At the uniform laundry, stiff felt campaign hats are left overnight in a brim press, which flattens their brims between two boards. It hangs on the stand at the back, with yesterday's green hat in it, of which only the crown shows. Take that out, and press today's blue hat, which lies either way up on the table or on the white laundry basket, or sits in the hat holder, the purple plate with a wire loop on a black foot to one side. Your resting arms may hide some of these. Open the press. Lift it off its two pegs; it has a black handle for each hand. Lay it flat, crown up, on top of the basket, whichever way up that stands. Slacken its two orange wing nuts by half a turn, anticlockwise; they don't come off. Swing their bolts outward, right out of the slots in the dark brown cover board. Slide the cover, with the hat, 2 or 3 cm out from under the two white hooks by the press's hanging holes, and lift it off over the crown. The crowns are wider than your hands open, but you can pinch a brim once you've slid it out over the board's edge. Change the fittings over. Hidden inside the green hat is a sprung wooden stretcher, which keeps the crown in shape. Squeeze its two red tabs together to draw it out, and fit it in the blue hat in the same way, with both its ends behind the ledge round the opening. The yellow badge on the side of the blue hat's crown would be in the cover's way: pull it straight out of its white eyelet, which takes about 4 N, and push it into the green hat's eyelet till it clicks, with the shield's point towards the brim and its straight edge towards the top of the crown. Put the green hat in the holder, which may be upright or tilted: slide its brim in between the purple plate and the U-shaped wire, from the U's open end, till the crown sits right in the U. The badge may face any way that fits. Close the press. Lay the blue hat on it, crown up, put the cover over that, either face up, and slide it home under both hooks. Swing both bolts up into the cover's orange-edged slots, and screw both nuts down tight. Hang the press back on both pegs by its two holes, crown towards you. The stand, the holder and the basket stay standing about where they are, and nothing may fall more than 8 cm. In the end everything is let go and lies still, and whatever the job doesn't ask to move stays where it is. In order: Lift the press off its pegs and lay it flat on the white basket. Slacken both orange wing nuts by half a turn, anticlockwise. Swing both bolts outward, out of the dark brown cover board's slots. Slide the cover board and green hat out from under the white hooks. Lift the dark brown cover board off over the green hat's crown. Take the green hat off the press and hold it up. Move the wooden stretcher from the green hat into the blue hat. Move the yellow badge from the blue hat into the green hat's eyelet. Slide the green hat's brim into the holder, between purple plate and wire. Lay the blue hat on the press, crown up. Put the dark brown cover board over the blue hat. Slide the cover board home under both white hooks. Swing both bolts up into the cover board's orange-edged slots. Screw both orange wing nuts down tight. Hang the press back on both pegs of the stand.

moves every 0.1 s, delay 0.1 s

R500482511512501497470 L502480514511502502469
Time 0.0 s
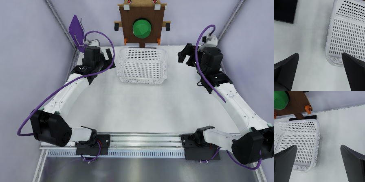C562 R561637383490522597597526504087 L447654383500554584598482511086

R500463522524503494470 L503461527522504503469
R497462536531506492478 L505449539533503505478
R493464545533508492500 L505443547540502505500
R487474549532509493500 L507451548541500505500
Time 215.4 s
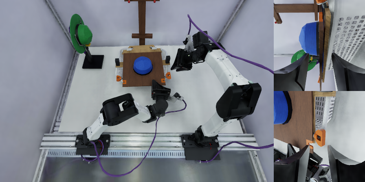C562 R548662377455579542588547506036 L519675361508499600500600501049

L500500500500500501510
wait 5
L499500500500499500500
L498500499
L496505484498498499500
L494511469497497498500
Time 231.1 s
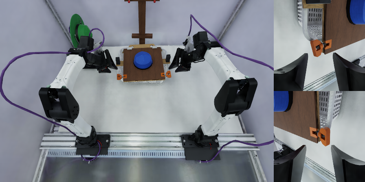C562 R546664378446577535582557500050 L458662378549577542583445503050

L504500492497502498500
L502499496
L501498499
hold
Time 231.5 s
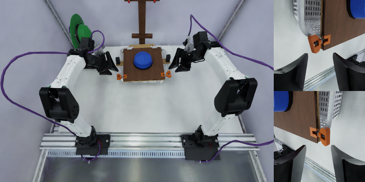C562 R546664378446577535582557500050 L459663375552577538582443504050

L500498501
L500498502
L500498502
L500498502
L500498502
L500498502
L499498502
L499498502
L499498502
L499498502
L499498502
L499498502
R498504503502499499500 L506505503502500501500
R495508506505499498500 L513511505504501502500
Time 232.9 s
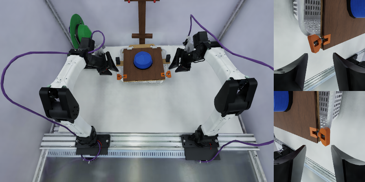C562 R546664378446577535582557500050 L459663375552577537582443504050

R493516506505499498500 L515520504504501501500
R493526505504500499500 L512529502
R492529500501499499500 L505532499499498500500
R492527499 L503527500
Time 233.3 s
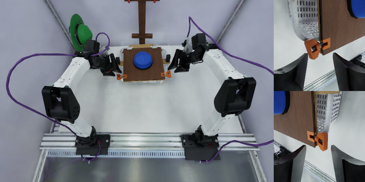C562 R545668379447577536583556502050 L464668375552577538583445499050

R492518501501500499500 L505519501
R492514500 L506515500498498499500
R490509499 L508510499498498499500
R489509498499501499500 L509509499497497499500
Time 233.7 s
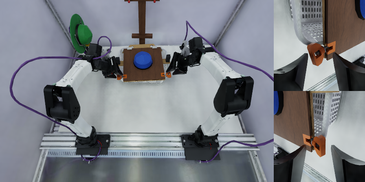C562 R543672379447577536583556503050 L465673375551577538583445499050

R488507497 L510507498497497499500
R488505496 L511506497496497499500
R489501497 L513502497496498499500
R489498497498502499500 L515498497496498498500
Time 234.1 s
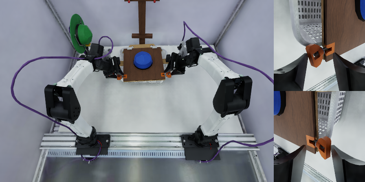C562 R540672378447577536583556502050 L466673375549578539585447500050

R490497497498502495500 L515496496496498501500
R489495496498502492500 L516495495495498504500
R490495495498502481500 L515495494495498515500
R491497493498502472500 L514498493494497524500
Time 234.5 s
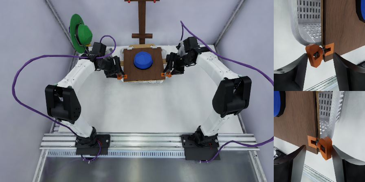C562 R539671378453580537586550501050 L467672375543581540588453502050

R491499494498502465500 L515500493494498531500
R493503494498503460500 L513504494494497535500
R498508489495502463500 L507507496495496533500
R503510484493502467500 L502509498496495529500
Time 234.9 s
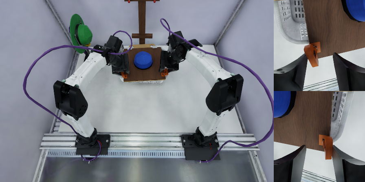C562 R532667378476589538597524505050 L476667375522589539597477498050

R511509481482501474500 L492508499499494522500
R516506480472501479500 L490505500501495516500
R513505495475502486500 L490504500502495510500
R510508501481502490500 L491503501501496507500
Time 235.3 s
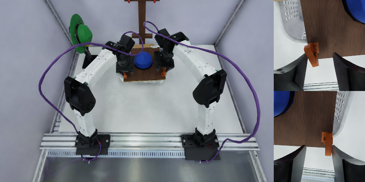C562 R529666378494596527600504505050 L478668375504592539600496497050

R510508496487502493500 L492503501500496505500
R510505491491501495500 L493504500500496504500
R510503486493500496500 L494504500499496504500
R508502489495500497500 L495504500499496503500
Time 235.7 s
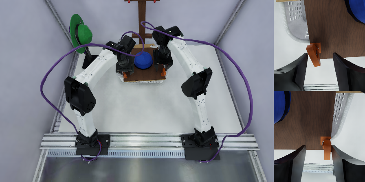C562 R530668380499598519600500504050 L477668375502591540600499498050

R506502492496500497500 L496504499499497502500
R506502493496500497500 L498505499
R505502494497500498500 L499504499
R504502497 L499504499
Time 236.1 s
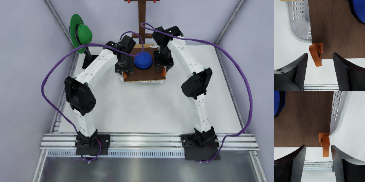C562 R531668378501599515600499504050 L476668375499591541600501501050

R502502500 L500504499
R502501501 L500503499
R501499502 L500502499
R500499502 L500502499
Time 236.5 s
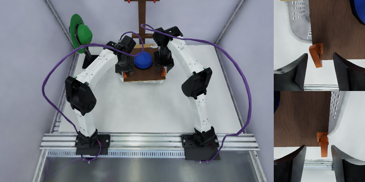C562 R532669377502599513600498504050 L476668375498591540600502501050

R500499502
R500499501 L500502499
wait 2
R500497501
R500496501
R500496501
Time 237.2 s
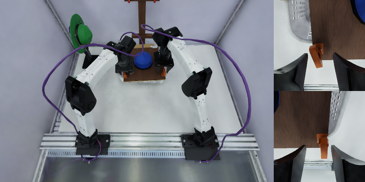C562 R532669377502599513600498504050 L476669375498592540600502501050

R500496500
R500496500
R500496500
R500496500
R500496500
R500496500
R500496500501500500460 L500499500500500500460
R500497500501500500460 L500499500500500500460
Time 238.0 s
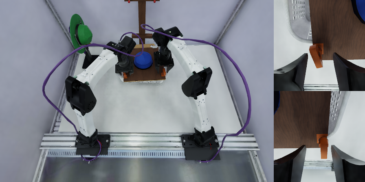C562 R532669377502599514600498504045 L475669375498592540600502501045

R500498499500500500470 L500499500500500500469
R493499500500501503500 L506499500500501498492
R493499500 L505499500500501498493
R494499500 L504499500500501498493
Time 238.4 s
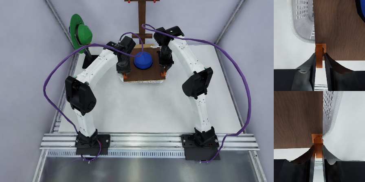C562 R534669378504599514600495503012 L474669375495592540600504502016

R494499500 L504499500500501498493
R495500500 L505499500
R495501500 L505499500
R494501500500502502500 L506499501500503498490
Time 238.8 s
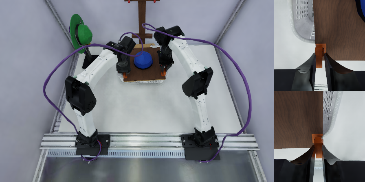C562 R534668378504599514600496503012 L474669375495592540600504502016

R494502501500504502500 L507499501500505498490
R497502502501518503500 L507499501500520498490
R500502503501532504500 L508499501500534498490
R500502504502550505500 L509499499499551498490
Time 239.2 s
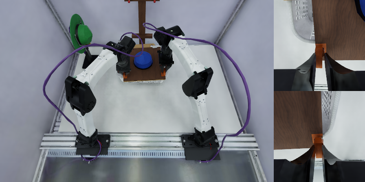C562 R534668378505599514600496496012 L474669375498592540600504496016

R501502505503564506500 L510500497499562498490
R502500504505571507500 L510499494498568498490
R502499503506574507500 L509500492498571498490
R502499501506572505500 L508499490498572498490
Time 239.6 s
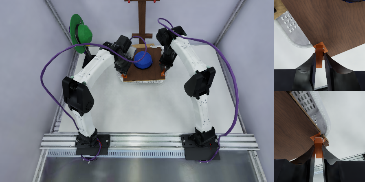C562 R535669377510599511583498444012 L475669375516593534585504448015

R503499499505569504500 L506499489498572497490
R503499499504556502500 L506499489498572498490
R502499499503543501500 L505499488498571498490
R501499501502525500500 L505498489499569498490
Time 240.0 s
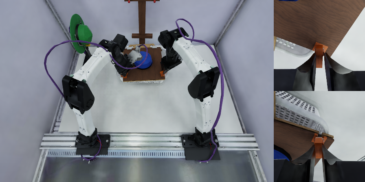C562 R536669376514599507536501407012 L475669374533593516538502407015

R501499501502512500500 L504498490501566498490
R500499501502504500500 L504497494501552497490
L504498496501539496500
L504497497500525496500
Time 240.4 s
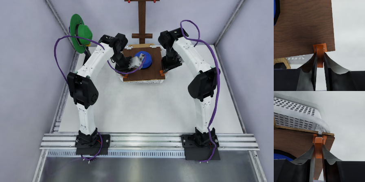C562 R536669377515599506521502402012 L475669373535594497484503401012

L505497498500515496500
L505497499499509496506
L505497499499506496500
L505497499499504496500
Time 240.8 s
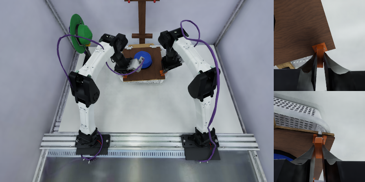C562 R536669377515599506521503402012 L475670373535594492470503405012

L505497499499503496500
L505497499499502496500
L505497499499501496500
L505497499499501496500
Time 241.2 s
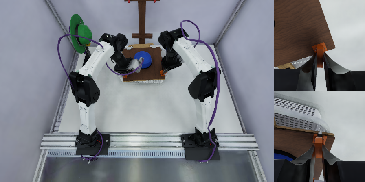C562 R536669377515599506521503402012 L475669373534593491467503406012

L505497500499500496500
L505497500
L505497500
L505498500
